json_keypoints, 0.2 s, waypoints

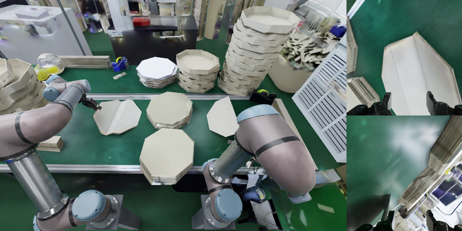R 372 -441 105, 70 64 -31, -30 65 70, 52. L 605 474 165, -2 -59 -81, 38 74 -55, 58. Camera -116 -54 970, 63 -1 -77, 0 -100 1
{"right": {"points": [287.8, -518.1, 141.8, 382.5, -464.2, 80.0, 361.2, -417.3, 130.3]}, "left": {"points": [606.6, 544.4, 262.1, 619.3, 502.5, 143.9, 590.2, 444.8, 186.7]}}

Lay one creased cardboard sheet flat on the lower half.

{"right": {"points": [289.9, -529.5, 144.8, 386.1, -480.9, 80.7, 371.3, -434.6, 134.5]}, "left": {"points": [628.7, 565.6, 257.1, 635.8, 527.9, 136.9, 613.9, 467.0, 179.8]}}
